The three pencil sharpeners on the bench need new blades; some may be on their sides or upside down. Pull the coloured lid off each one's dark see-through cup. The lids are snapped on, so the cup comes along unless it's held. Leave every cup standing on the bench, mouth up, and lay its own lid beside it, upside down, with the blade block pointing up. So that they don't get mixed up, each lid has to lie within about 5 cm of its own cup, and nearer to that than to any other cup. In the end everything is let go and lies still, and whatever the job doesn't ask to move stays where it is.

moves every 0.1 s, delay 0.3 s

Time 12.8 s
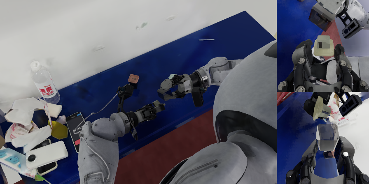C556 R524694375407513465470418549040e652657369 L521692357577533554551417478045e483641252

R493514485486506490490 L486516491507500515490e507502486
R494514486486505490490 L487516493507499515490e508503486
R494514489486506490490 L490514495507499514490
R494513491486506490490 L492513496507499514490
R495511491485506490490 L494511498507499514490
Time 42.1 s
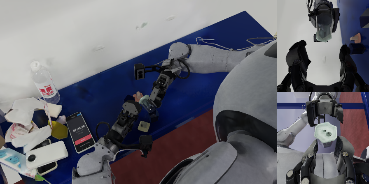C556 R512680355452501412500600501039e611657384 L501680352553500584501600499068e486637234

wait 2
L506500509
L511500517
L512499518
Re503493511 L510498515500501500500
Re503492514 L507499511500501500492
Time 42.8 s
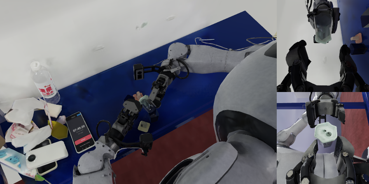C556 R512680355452500412500600500039e611656384 L502680355553500585500600500068e486638236

R502503501 L505499508500501500492
L502501503500500500460
L501501501500500500460
L500501500500500500460
L500500501500500500460
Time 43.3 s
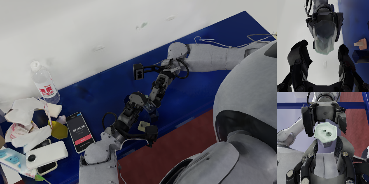C556 R511680355453500412500600500039e611655386 L506679361555500584501600500055e487640240

L500499501500500500460
L500499501500500500460
R500500500500500500514
R500500500500500500514
R500500500500500500512
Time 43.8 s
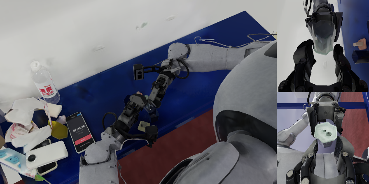C556 R512680355452500412500600500039e611655387 L506680360555500584500600500041e487641240

hold
hold
hold
hold
R500499495500504500500 L500500499500496500490
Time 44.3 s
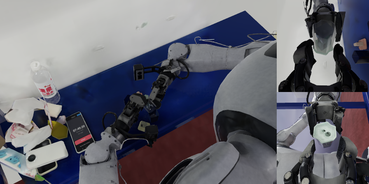C556 R512680355453500412500600500051e612655387 L506679361555500584500600500041e487641240

R500499490500508500500 L499500499500492500490
R504501487500506500500e522502501 L500502496500493500490
R505502489499504500500e517500502 L500501497500495500490
R504501494500502499460 L500500498
R502501496500500499460
R501501498500500500462
R501502499500500500462
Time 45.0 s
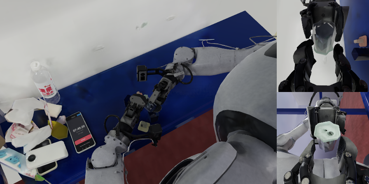C556 R511679352444500417500600500045e619655387 L505679361546500589501600500041e488640236

R501502499500500500462
R502502498 L498501500
R502501497 L497501501
R503501496 L496500503
R505501495 L494500505
R506501494 L493501506
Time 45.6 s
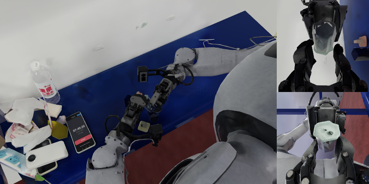C556 R512679351443500418500600500039e620655387 L506679360546500589501600500041e488640236

R506501494 L496500506
R504501496 L498499504
R503501497 L498500503
R503500497 L498500504
R503500497 L499499503
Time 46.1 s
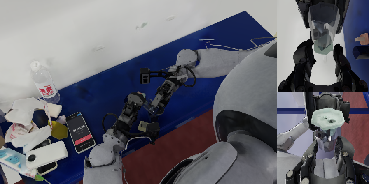C556 R514679349444500417500600500039e622656386 L503680362545500589500600500041e488641238

R501501499 L500499502
hold
hold
hold
hold
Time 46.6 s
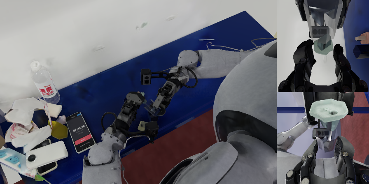C556 R515679348444500417500600500039e624656387 L502680363545500589500600500041e488641238

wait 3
R506499505504501501490 L495499496496499497490
R511498511509502503490 L490498491492498494490
R517499520514504504490 L494503497489497491490
R520500525517504505490 L501510506486496489490
R521502527518504506490 L510512514485496489490
R520503528518505506490 L515511519486496489490
R519505528518505506490 L518511520487496488490
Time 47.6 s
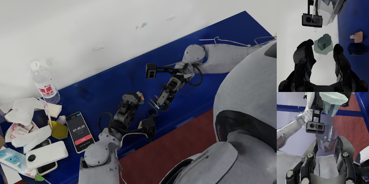C556 R519679353441510420496599516039e631653389 L499681363542508590512598486041e487639237

R518507528518504505490 L518512519486496488490
R517509528517504505490 L517512519486496488490
R517510529518505506490e524489498 L517511520486496488490
R516512529518505505490e523491496 L517512520486496489490
R515512527517505505490 L517512519486496489490
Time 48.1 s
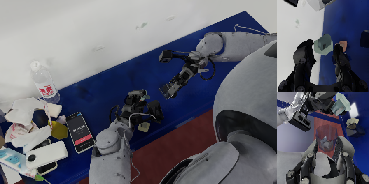C556 R529682368432528432488587548039e645645394 L506689372538525589534586462041e488643242

R513514527517505506490 L516514519486496488490
R513515527517504505490 L515514519486496489490
R512517526517504505490 L514515519485495489490
R510518526517505506490 L513514519486495489490
R509522524517505505490 L513516518486495488490
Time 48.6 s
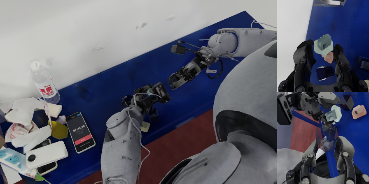C556 R536689383424540450485565575039e655640392 L515697381538540583555563444041e492649252

R508524524517504505490 L512517517486495488490
R504524520516504505490 L511517516486496489490
R501523516514504504490 L509516514488496491490
R500517510510503503490 L505511511491497494490
R499514506508503503490 L504510507492497494490
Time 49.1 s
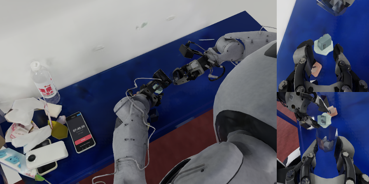C556 R539700396416545471486535593039e660639390 L523705389542553573570532436041e499654265

R497513504508503503490 L503509507493497494490
R497513502507502502490 L503509505493498495490
R498510501506502502490 L502507504494498496490e496496511
R498508501505501502490 L501506504496498497490e493495509
R499505500 L499506501
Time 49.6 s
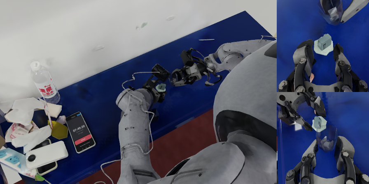C556 R539708401412545484490515598039e660643386 L526711394546559566576512436041e503655275

R498504501503501501490 L499506501496499499490
R497504502505502502490 L501505502495499497490
R497506500506502502490 L502505503495499496490
R498506499505501501490 L500505502496498497490
R499503498502500501524 L499502501498499499522e495497503
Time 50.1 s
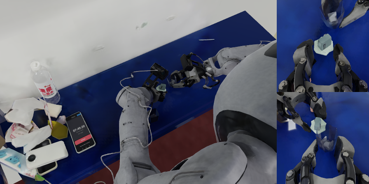C556 R537711402410543490492507599039e659645384 L527714395548561563578503438041e502654279

R500501499500500501524e500503495 L499500500499500500522e493496501
R501500500499501500520 L498501499500500501519
R501500500499501500505 L498502499500499500505
L499502499
hold
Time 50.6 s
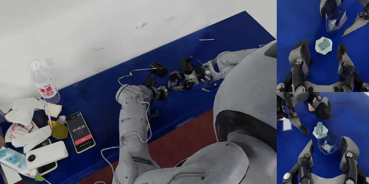C556 R537713401410542493493501600059e658646383 L528715396550562561579497438059e502653282

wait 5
R506496501500500500507 L497495496500500500506
R512493501500500500507 L494490493500500500506
R521485502 L490479489
R527478502 L488471486
R526468502 L486462485e480492479
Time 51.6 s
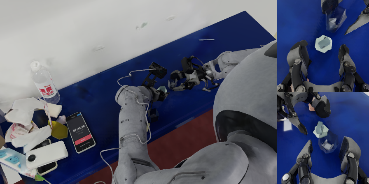C556 R538712402409542493493502600065e660645383 L527714395549562561579497439065e501653280

R523461501 L487456484e477489479
R523460500 L485458484
R525465500 L485461484
R518475499 L489470489
R509482497 L494477495
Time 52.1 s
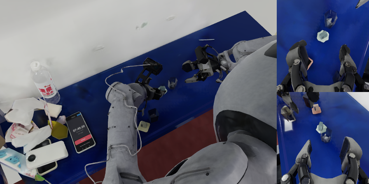C556 R550697403409541494494502600067e671629387 L521698387550562560579496439067e493651270

R503490497 L499487499
R501497499 L498494501e494496501
Le496496501
hold
hold
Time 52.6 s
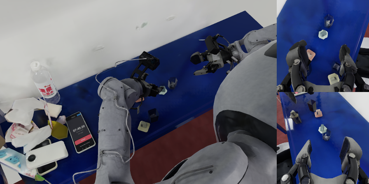C556 R556686403409542493493502600067e674611394 L517687383549562561579497439067e489648265

hold
hold
hold
hold
hold
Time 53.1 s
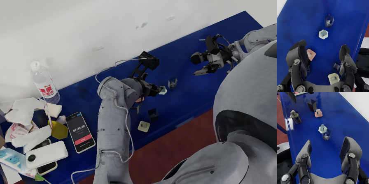C556 R556686403409542493493502600067e674611394 L517687383549562561579497439067e488647265

hold
hold
hold
hold
hold
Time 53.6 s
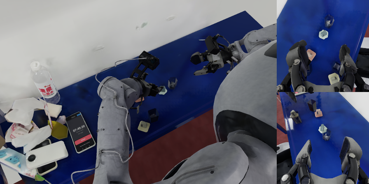C556 R556686403410542493493502600067e674611394 L517686383549562561579497439067e488647265

hold
hold
hold
hold
hold
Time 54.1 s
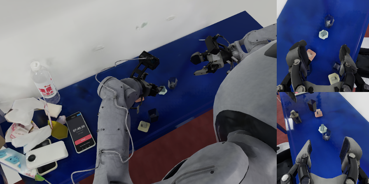C556 R556686403410542493493502600067e674611394 L517686383549562561579497439067e488647265

done
